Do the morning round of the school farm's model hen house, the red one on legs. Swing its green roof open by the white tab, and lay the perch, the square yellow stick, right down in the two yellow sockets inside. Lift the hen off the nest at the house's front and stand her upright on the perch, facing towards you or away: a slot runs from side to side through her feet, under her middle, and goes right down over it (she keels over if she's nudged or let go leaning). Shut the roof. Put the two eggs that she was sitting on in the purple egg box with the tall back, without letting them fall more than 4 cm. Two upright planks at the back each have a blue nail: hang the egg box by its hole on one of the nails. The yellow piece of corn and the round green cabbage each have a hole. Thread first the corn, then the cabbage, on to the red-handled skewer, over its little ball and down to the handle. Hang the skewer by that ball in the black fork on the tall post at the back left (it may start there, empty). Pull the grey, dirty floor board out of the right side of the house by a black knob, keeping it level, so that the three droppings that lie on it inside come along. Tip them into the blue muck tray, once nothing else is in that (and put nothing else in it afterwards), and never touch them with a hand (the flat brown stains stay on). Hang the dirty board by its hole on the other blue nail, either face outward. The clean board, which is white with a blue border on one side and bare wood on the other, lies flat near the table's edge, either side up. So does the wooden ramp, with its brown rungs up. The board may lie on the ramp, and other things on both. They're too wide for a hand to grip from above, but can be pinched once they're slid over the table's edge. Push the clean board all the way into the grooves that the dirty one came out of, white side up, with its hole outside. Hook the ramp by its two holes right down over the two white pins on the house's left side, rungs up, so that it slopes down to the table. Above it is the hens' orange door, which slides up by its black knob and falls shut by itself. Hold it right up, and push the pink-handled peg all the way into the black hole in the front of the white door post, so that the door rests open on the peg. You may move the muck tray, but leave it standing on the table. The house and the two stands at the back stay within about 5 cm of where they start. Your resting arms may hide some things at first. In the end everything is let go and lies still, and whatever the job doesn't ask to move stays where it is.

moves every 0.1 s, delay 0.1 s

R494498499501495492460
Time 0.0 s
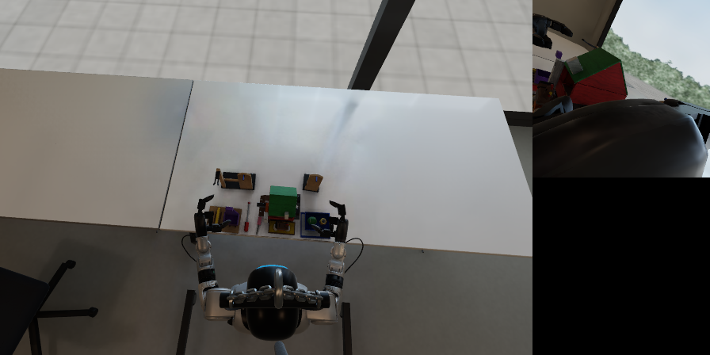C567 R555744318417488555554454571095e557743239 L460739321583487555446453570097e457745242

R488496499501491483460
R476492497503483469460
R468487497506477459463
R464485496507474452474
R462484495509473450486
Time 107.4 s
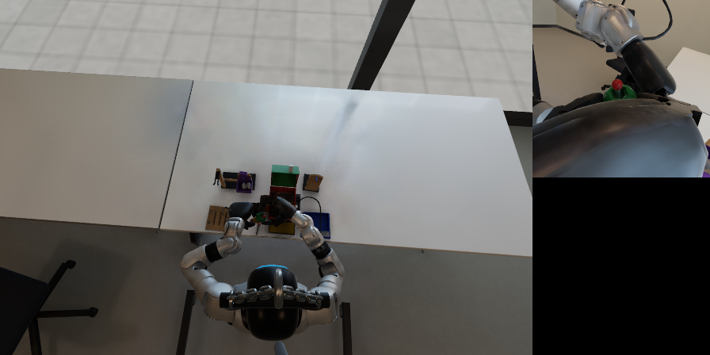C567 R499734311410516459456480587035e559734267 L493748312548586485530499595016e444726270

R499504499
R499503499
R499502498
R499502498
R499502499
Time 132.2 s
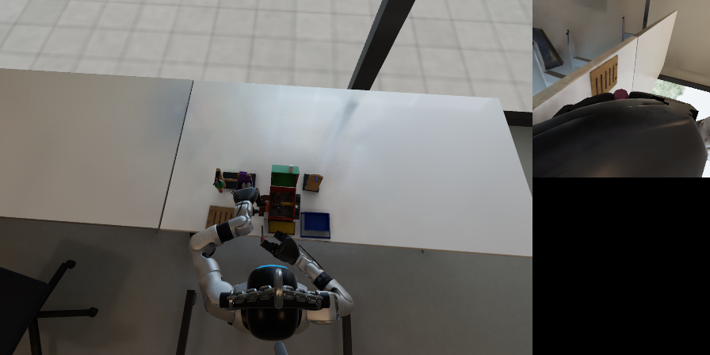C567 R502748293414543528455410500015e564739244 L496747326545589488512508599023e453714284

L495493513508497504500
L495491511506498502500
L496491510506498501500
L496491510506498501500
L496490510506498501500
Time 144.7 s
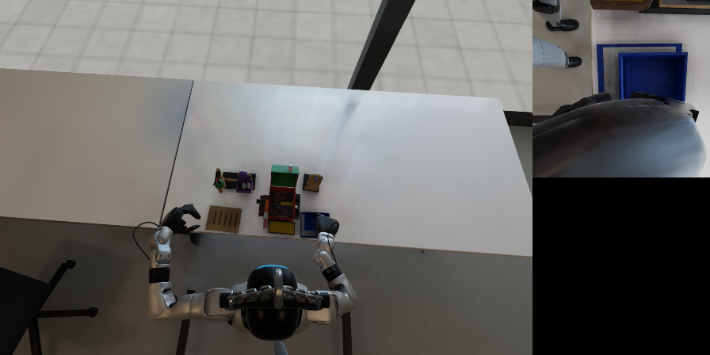C567 R558773309474597502506499600020e567737247 L443734308586551503497499600020e427714240

R497508500
R497508500
R497505500500500500482
R497503500500500501482
R498501500500500501490
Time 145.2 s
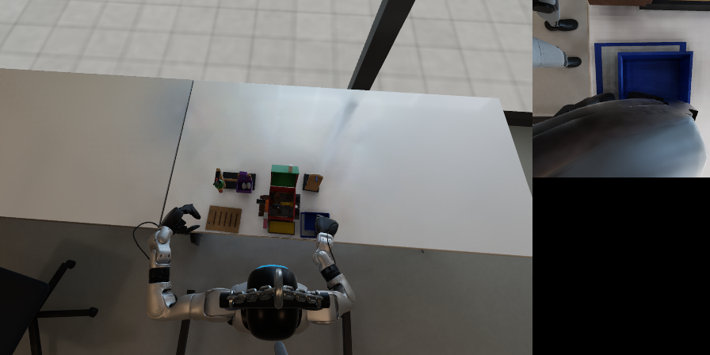C567 R557776309474597502506499600013e566738247 L443734308586551503497499600020e427714240

hold
hold
hold
hold
hold
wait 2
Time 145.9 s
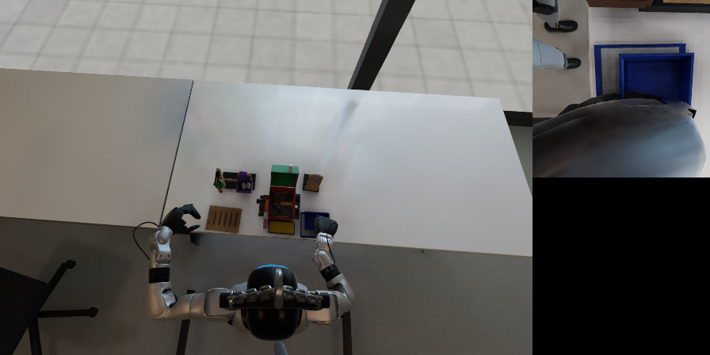C567 R557776309473596503506499600003e566738247 L443734308586551503497499600020e427714240

R500491500
R500481500
R504477509501500499500
R508478518503500499500
R514484533504499499500
R517489542504498499500
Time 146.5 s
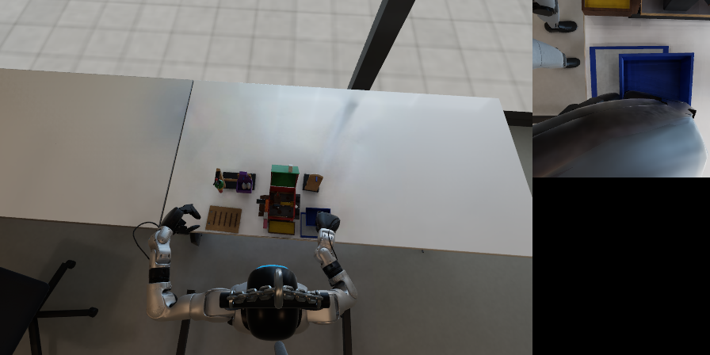C567 R558769313473596503506498600003e568736251 L443734308586551503497499600021e427714240

R512501545502499499500
R508511541499501500500
R503520527497504500500
R501525515495505500500
R499522506497503499500
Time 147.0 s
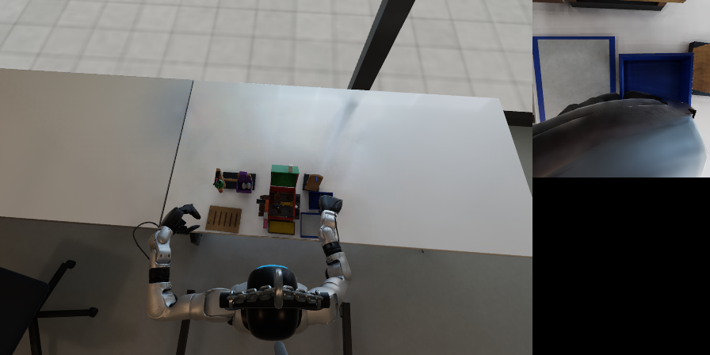C567 R561771330473596505506497600003e564732264 L443734308586551503497499600021e427714240

R500517504
R500509502
R499502503
R498499502
R498499502
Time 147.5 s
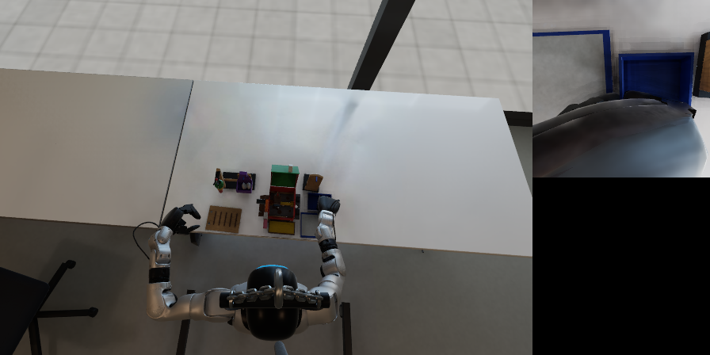C567 R561777331474597503509499600003e560733267 L443734308586551503497499600021e427714240

R498498502
R498499502
R498499501
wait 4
R500499501500500500516
R500499501500500501516
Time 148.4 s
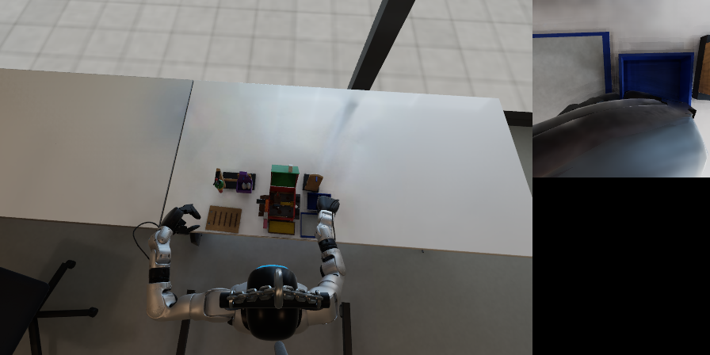C567 R561777331474597503508499600003e560733267 L443734308586551503497499600021e427714240

R500499501500500501510
R501500499500500500508
R502500500500501500507
R501500500500501500506
R502501499500501500505
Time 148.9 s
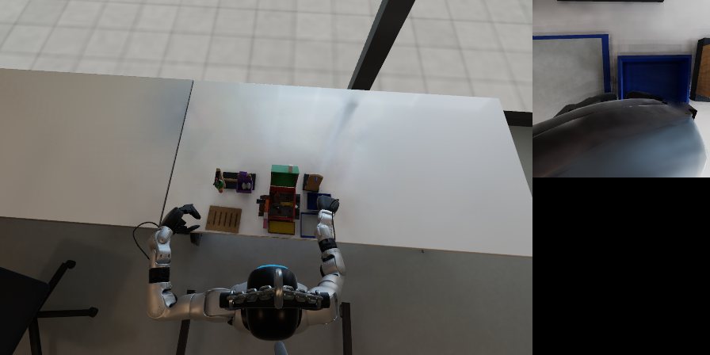C567 R561777331474596503508499600009e560733267 L443734308586551503497499600021e427714240

R501501499500500500505
R503490499500500500505
R506479498500500500505
R503472497500500500520
R498472497500500501520
R484473494501501502516
R473474492502501503511
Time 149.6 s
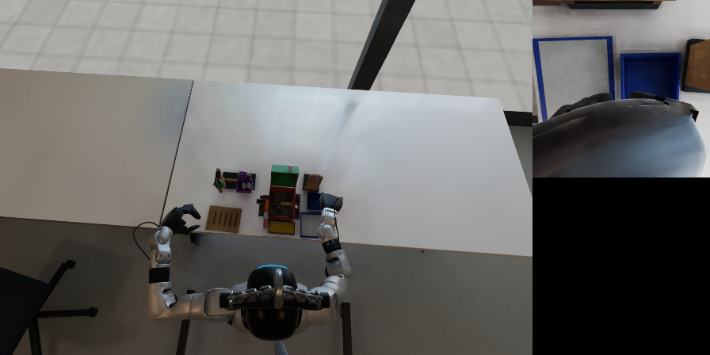C567 R561768330473596503508500600020e563731266 L443734308586551503497499600021e427714240

R463472487503502503508
R459470483502502504507
R461474484502503504506
R465480487503503504505
R474488492503502503505
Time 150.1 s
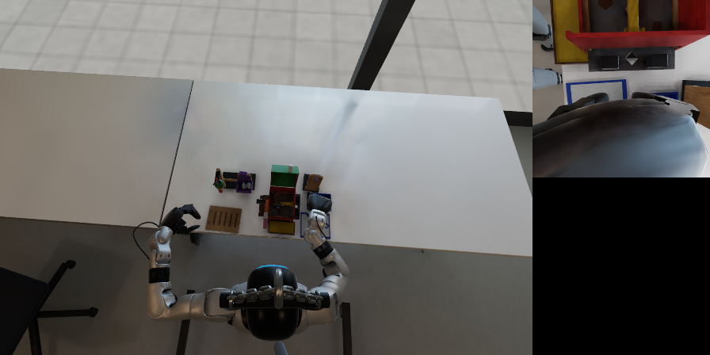C567 R546757325468594505511498599024e561732266 L443734308586551503497499600021e427714240

R481492494503502502505
R490496497502501501505
R495498499501500500505
R499499500501500500505
R499499500
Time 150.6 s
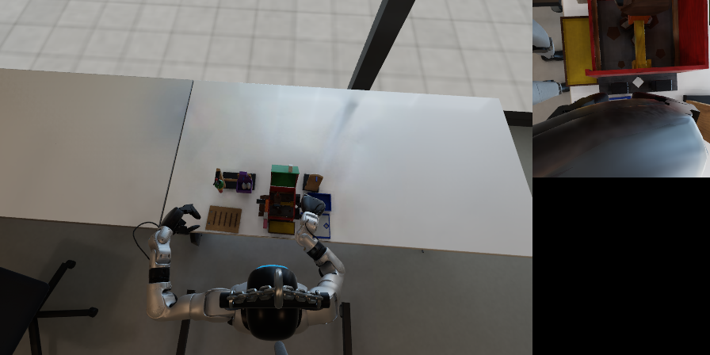C567 R540755323465594508513497599025e559733268 L443734308586551503497499600021e427714240

hold
hold
hold
hold
hold
hold
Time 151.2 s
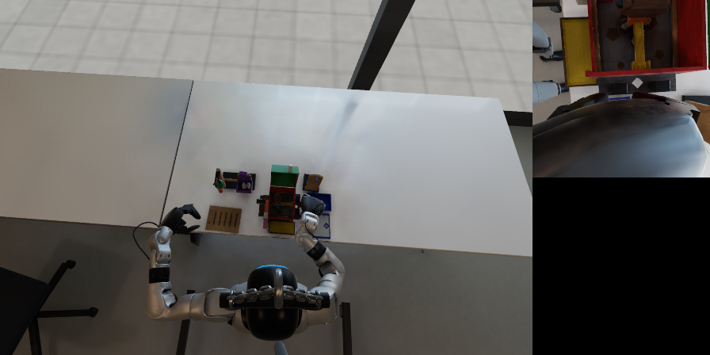C567 R539754323465593508513496599025e558733268 L443734308586551503497499600021e427714240

R496504500
R494507500
R494508500
R497508500
R498506500
R499506500
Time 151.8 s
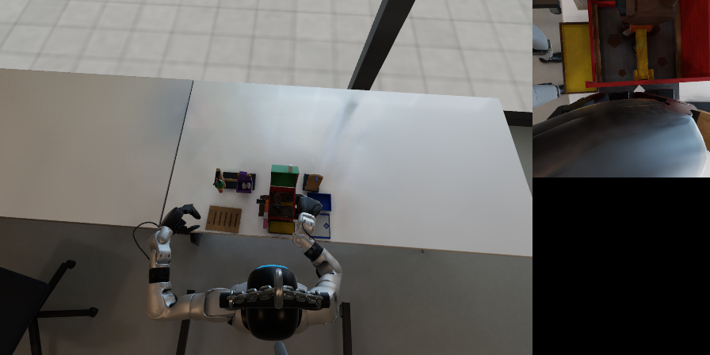C567 R537756323465593509513495599025e556734268 L443734308586551503497499600021e427714240

R499507501
R499509501
R499508501
R500505500499500500473
R500502500499500500473
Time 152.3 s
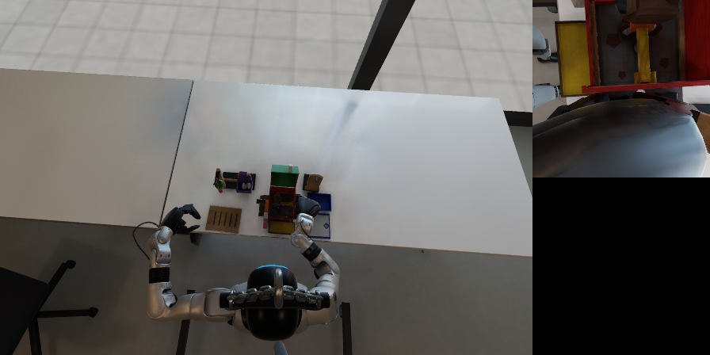C567 R536759324466593509513495599025e555735267 L443734308586551503497499600021e427714240

R500502500499500500484
R500502500499500500485
R500502500499500500485
R500502499499500500485
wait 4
R506501499
R512501499
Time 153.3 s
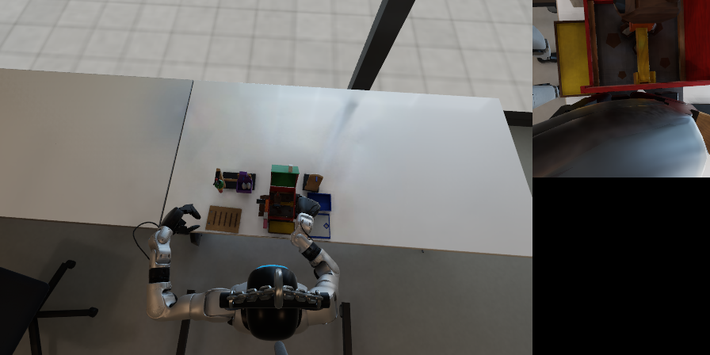C567 R536759324465593509513495599019e555735267 L443734308586551503497499600021e427714240

R517501498
R520500498
R525499498
R529499498
R531498499
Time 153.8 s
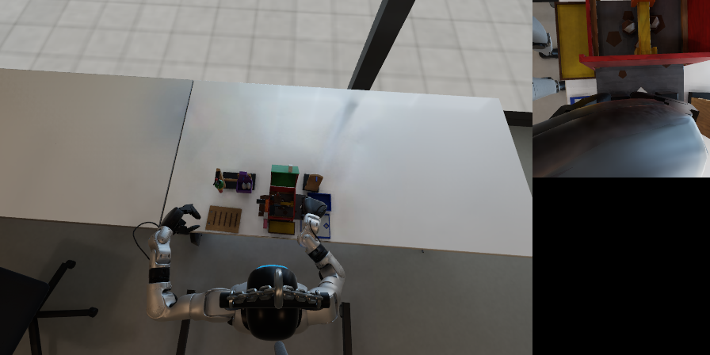C567 R542759323465594508512496599020e559735265 L443734308586551503497499600021e427714240

R531497499
R530496500
R527494501
R518494502
R516494502
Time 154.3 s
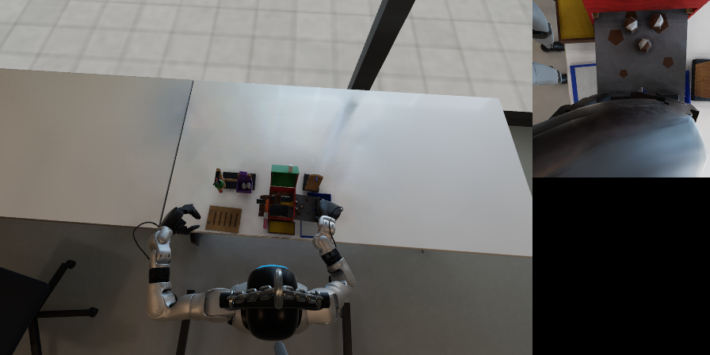C567 R556760321465594507513498599020e567733259 L443734308586551503497499600021e427714240

R516495502
R517495502
R514495502
R510495502
R510495501
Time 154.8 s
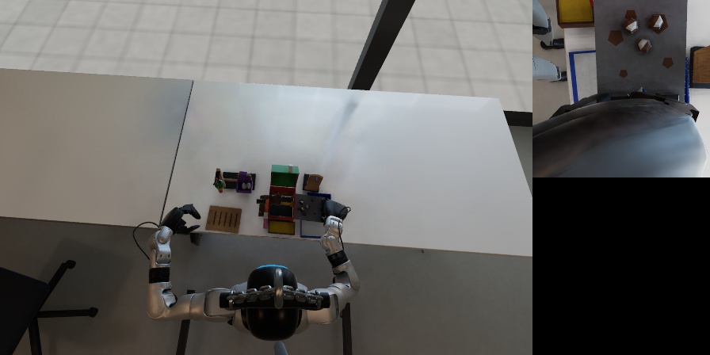C567 R562760321464593507513498599020e570732257 L443734308586551503497499600021e427714240

R510496501
R512496501
R512495502
R510495502
R507495502
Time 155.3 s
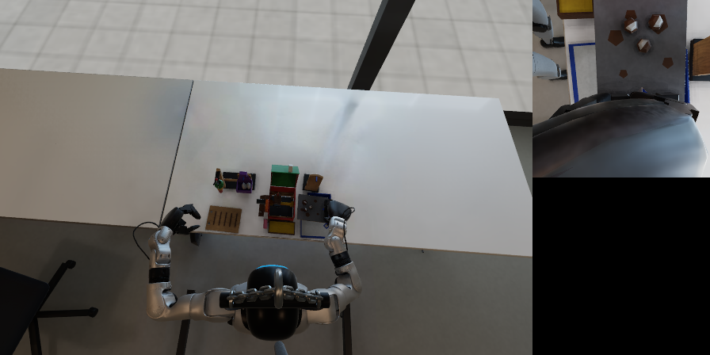C567 R565760321464593507513498599020e571731256 L443734308586551503497499600021e427714240

R504496501
R504496501
R504495502
R504495502
R502496502
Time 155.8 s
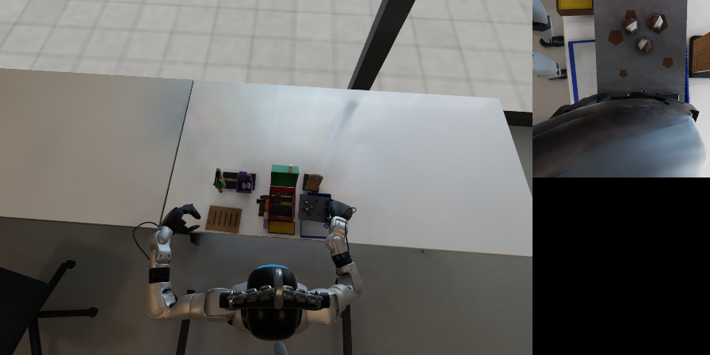C567 R566760321465593507513497599019e571731256 L443734308586551503497499600021e427714240

R501497501
R500498501
hold
hold
hold
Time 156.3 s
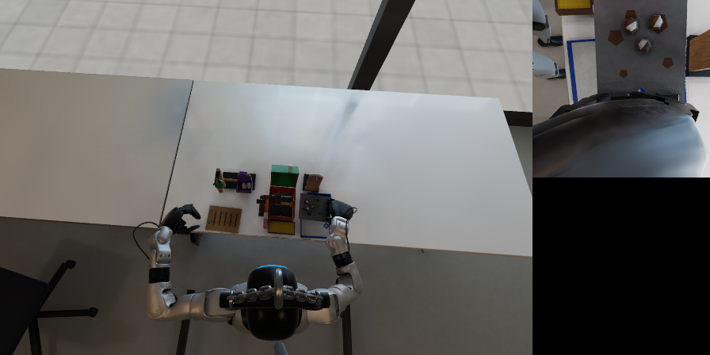C567 R566759321465593508513496599019e572730256 L443734308586551503497499600021e427714240

R511502503500499498490
R522504507
R533508509499500497490
R536510510498500497490
R538511510498500496490
R538511509498500496490
